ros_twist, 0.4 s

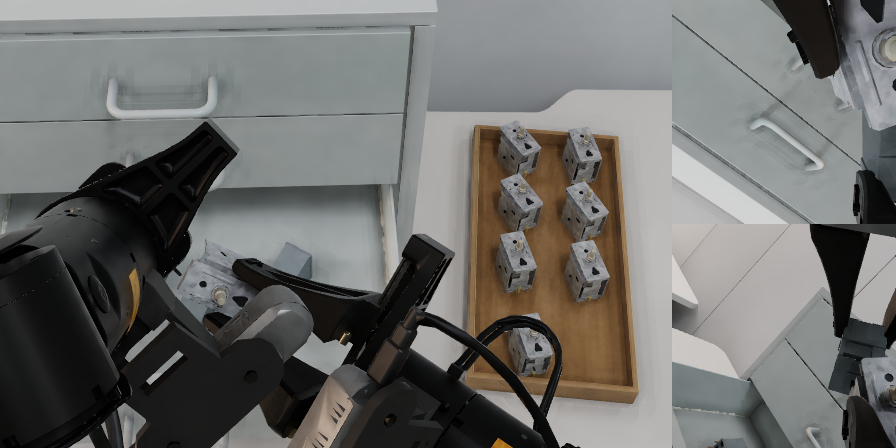R 292 37 306, 60 79 6, 56 -48 67, 26. L 320 98 331, 73 1 -69, -47 73 -49, 19. Camera -1 -3 765, 60 -1 -80, -1 -100 1

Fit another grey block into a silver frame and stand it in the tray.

right_twist: {linear: {x: 0.000, y: 0.000, z: 0.000}, angular: {x: 0.00, y: 0.00, z: 0.00}}
right_gripper: {position: 0.000}
left_twist: {linear: {x: 0.003, y: -0.012, z: 0.004}, angular: {x: -0.05, y: -0.01, z: 0.03}}
left_gripper: {position: 0.000}
